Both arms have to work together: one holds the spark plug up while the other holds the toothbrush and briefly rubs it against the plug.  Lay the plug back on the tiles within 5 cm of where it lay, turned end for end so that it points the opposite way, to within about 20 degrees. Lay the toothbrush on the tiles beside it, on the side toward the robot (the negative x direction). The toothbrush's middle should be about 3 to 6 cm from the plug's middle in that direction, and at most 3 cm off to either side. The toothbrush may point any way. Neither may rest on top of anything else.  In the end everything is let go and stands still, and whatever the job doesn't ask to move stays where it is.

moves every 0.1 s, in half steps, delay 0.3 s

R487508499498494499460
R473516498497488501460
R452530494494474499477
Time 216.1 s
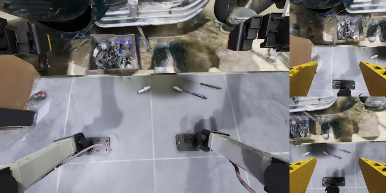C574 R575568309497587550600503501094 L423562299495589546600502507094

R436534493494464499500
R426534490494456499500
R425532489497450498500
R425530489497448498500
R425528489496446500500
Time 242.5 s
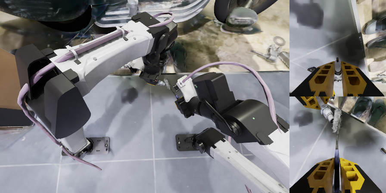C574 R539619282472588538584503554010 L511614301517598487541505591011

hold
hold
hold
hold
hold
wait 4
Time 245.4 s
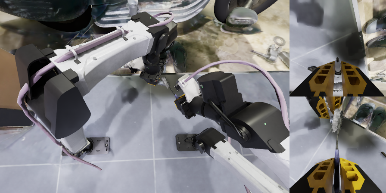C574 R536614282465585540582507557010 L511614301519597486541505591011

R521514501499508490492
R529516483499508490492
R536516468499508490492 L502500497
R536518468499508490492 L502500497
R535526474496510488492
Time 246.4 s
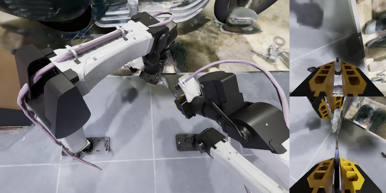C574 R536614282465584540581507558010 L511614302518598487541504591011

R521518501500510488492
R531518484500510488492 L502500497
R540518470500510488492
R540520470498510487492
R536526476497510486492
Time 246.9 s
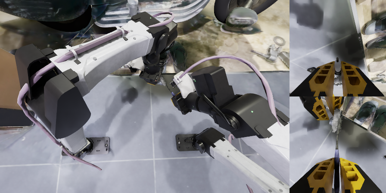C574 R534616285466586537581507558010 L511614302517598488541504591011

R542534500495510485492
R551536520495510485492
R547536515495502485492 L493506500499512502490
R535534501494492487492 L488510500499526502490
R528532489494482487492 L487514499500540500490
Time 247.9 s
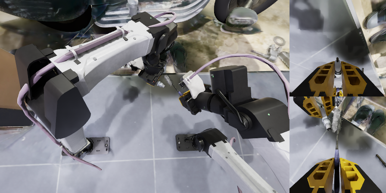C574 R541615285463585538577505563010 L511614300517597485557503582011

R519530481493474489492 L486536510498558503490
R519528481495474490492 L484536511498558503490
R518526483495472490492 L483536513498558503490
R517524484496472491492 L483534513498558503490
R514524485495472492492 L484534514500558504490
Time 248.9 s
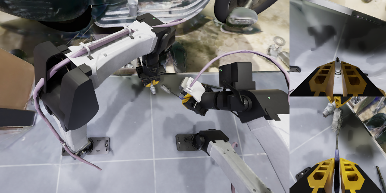C574 R542618283453586522549504587010 L508617298505597476597501526011

R511522486495474492492 L483536513500560507490
R511520486495474492492 L484536511500560507490
R510522485495474492492 L485536509500560507490
R510520485495474492492 L486536508497562508490
R510522485494474491492 L486538508497562508490
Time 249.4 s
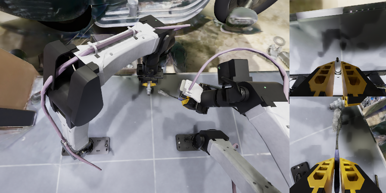C574 R541620283450586514532503595010 L506620299498597477600500493011

R510522485494474491492 L486540508497562508490
R510524485494476491492 L488540509499562509490
R509524482494476491492 L487542506499562509490
R507522481494478491492 L485544505498560511490
R507522481494480491492 L483548504498560511490
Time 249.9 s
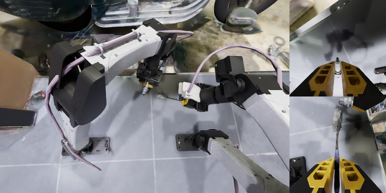C574 R539621283449586506513501599010 L504622299491598480591500459011

R509518482494488491492 L482552503495560511490
R509516482491494492492 L479554499494562513490
R509514482491498492492 L481556500494560513490
R509514482491500492492 L481556500496558514490
R510516480489500491492 L481556500494544513490
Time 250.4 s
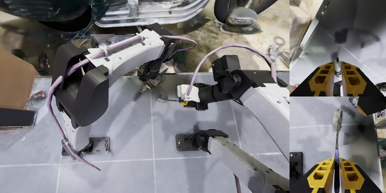C574 R539623283449586501501499600010 L504624299486598486571501430011

R510514485491502492492 L482554498494532513490
R510514487494502491492 L482554498494522513490
R508512491494500494492 L483554497494514513490
R506510490496502495492 L483556497494510513490
R503508492 L483550497494506513490
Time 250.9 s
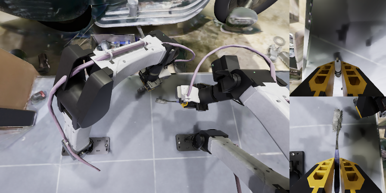C574 R539623282449586499500501600010 L504628299483598492550501414011

R503508492 L482544496494504513490
R500504496 L483538497494504513490
L483536497494504513490
L485536498494504513490
L485536498495504511490
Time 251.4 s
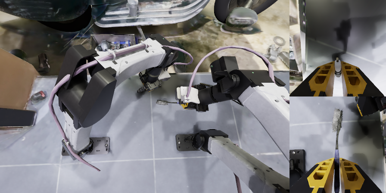C574 R540624281452588497500503600010 L504630299482598492547502412011

L488528497496504510490
L492514497499502506490
L497506501
hold
hold
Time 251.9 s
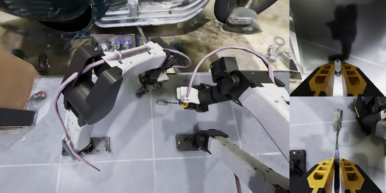C574 R540625280452588497501503600010 L502634299478597490546502411011

hold
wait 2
L500500500498500499540
L500500500498500499540
L500500500498500499532
L500500500500500500506
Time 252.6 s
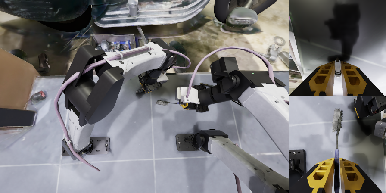C574 R540625280452588497501503600010 L502635299477597491546502411017

hold
hold
hold
hold
hold
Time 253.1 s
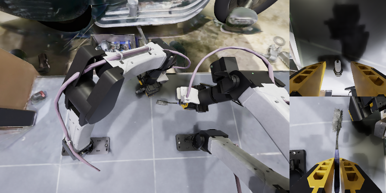C574 R540625280452588497501503600010 L502635299476597491545502411055

hold
L500490500
L500480500
R488502504 L502464501
R476506509 L506446506
R452510517 L494434517504500493500
R434514523 L477428526507500493500
R449514513491506499492 L480438525508500491500
R453516511489510498492 L463432529511500490500
R446514518492510497492 L445430527511500490500
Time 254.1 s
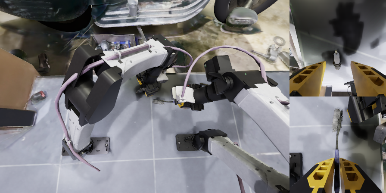C574 R534625283451587499497500600010 L500631297473595487545500411055

R448514519493508496492 L440434521510500492500
R453514518493510496492 L425440510508500495500
R454510525499510494492 L420448500507502497500
R450508528500508496492 L416450495507504497500
R450508528500508496492 L414448491507504497500
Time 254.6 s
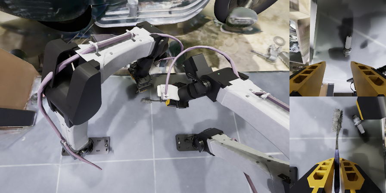C574 R522628284450587495496504600010 L491623301476596488546500411055

R450506530502508497492 L415446485507504497500
R455504531504508498492 L425452484507504497500
R456506529504508498492 L432456481507504497500
R459508529505506496492 L439460476506502499500
R464508527505506496492 L448464477
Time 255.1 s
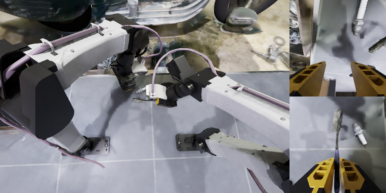C574 R512632285451587493497506600010 L475617299477596488546500411055

R471512527504506498492 L459470482506502499500
R477514526506506499492 L469474485506502499500
R481514523506504499492 L473476486
R487516518505502496492 L480478490
R493518515 L483482494
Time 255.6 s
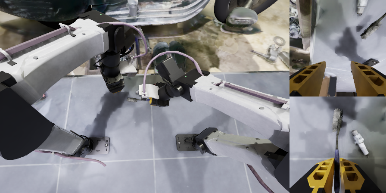C574 R506636287451587494499507600010 L466613295477597488546500411055

R497520512 L486484496
R498518511 L489484495
R500520507 L490484496506498499500
R504524505 L490484496
R505522503 L492486497
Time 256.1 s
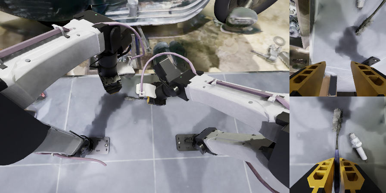C574 R503638289451587495499505600010 L464612294477597488545500411055

R505518503 L494492499
R504514505 L497498498
R504512505
R504512505
R503510502
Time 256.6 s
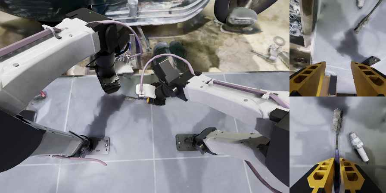C574 R503640289451587496499505600010 L463610294478597491545502411055

R502506501
hold
hold
hold
hold
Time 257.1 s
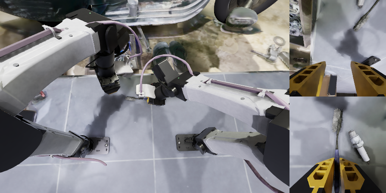C574 R504641289453588496500504600010 L463610294477597491545502411055

R500500500499500502530
R500500500499500502530
R500500500499500502519
hold
hold
hold
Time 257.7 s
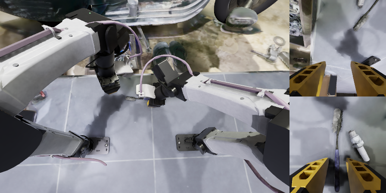C574 R504641289453588496500504600038 L463610294477597491545502411055

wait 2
R498488499
R498478499
R498458499
R494436506
R492404514508500505500
R488382519513500510500
R496378514514500511500
R501384506513500510500
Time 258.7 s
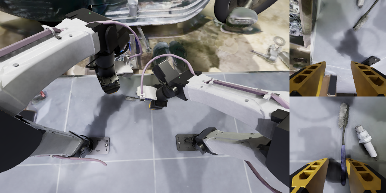C574 R506639286456589491500510600038 L463610294477597491545502411055

R504406505511500509500
R501424510511500509500
R499448513510500506500
R497460512510500506500
R494466513510500506500
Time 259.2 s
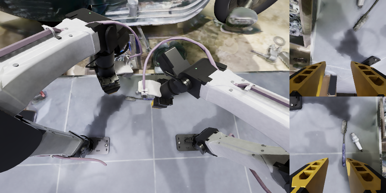C574 R508621284455589493500508600038 L463610294477597491545502411055

R495466511510500506500
R495468511508498505500
R495468511508498505500
R495474511508500505500
R497484508505500503500
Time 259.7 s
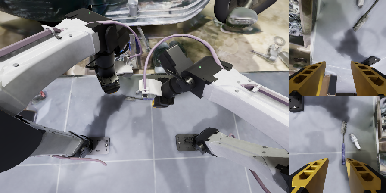C574 R508620284454589493500508600038 L463610294477597491545502411055

R501494503
hold
hold
hold
hold
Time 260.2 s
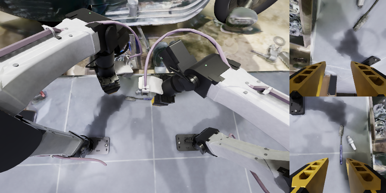C574 R507616286452588496500504600038 L463610294477597491545502411055

hold
hold
hold
hold
hold
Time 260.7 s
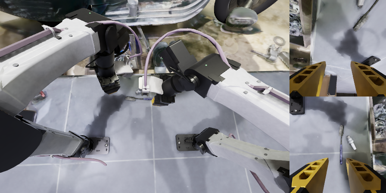C574 R507616286452588496500504600038 L463610294477597491545502411055

hold
hold
hold
hold
hold
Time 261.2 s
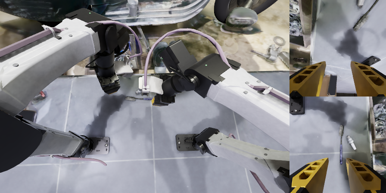C574 R507616286452588496500504600038 L463610294477597491545502411055

done
